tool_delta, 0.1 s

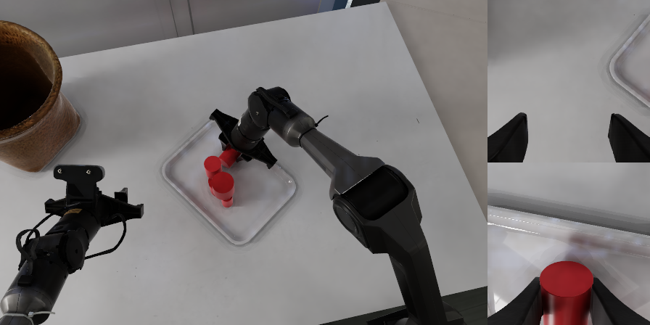R -21 872 365, -29 96 2, 76 24 -60, 34. L -254 765 234, 4 77 63, 100 0 -6, 60. Camera 901, 0 93 36, 100 0 0

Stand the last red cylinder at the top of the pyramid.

R496494474500500500466 L500500500500500500501
